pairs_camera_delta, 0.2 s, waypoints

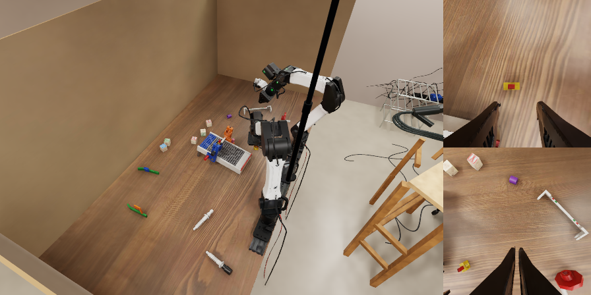R 217 -259 1426, -41 40 82, 57 -59 57, 5. L 196 -24 1372, 14 25 96, 98 10 -17, 40. Camera 1046, 0 -70 -72

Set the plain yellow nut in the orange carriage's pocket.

R: position x=+0 y=+0 z=+0 rotation rx=+0.0 ry=-0.1 rz=+0.0 grip=-1 | L: position x=-6 y=-3 z=+0 rotation rx=+0.4 ry=-2.9 rz=+1.3 grip=+1
